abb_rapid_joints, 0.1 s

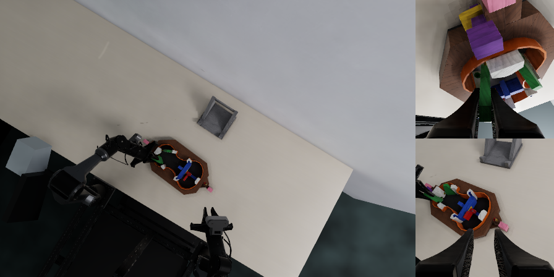R joints 6 54 -46 31 54 -26, 225 -184 245, 50 48 -72, 42 -86 -28, 24. L joints -5 102 -47 -54 50 -31, 278 143 73, 3 -60 -80, 91 -32 28, 11. Camera 399 -84 1314, 7 5 -100, 50 -86 -1
T_ROB_R: MoveAbsJ [5.8,53.7,-45.5,31.0,54.1,-25.6], vmax, fine, tool0;
T_ROB_R: g_MoveTo 24.0;
T_ROB_L: MoveAbsJ [-5.5,101.7,-46.8,-54.1,50.0,-31.5], vmax, fine, tool0;
T_ROB_L: g_MoveTo 10.8;

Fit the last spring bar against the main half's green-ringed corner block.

T_ROB_R: g_MoveTo 24.2;
T_ROB_L: MoveAbsJ [-5.6,101.7,-46.8,-54.1,49.8,-31.5], vmax, fine, tool0;
T_ROB_L: g_MoveTo 0.0;
